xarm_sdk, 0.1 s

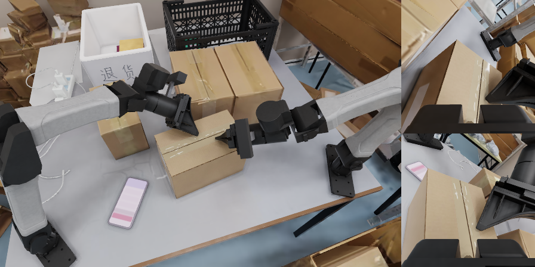R 126 -70 185, 36 84 -42, 80 -4 60, 0. L 160 -2 186, -18 -82 -54, -69 -29 67, 0. Camera -248 83 766, 56 -14 -81, -25 -97 0
right.set_servo_cartesian([126.0, -69.8, 184.8, 124.7, -42.9, 131.6])
right.set_gripper_position(0)
left.set_servo_cartesian([160.4, -2.1, 185.7, 129.2, -30.6, -35.1])
left.set_gripper_position(0)

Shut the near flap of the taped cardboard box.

right.set_servo_cartesian([142.8, -77.9, 176.2, 124.8, -40.4, 128.1])
left.set_servo_cartesian([179.4, -9.0, 175.7, 130.8, -32.8, -34.5])
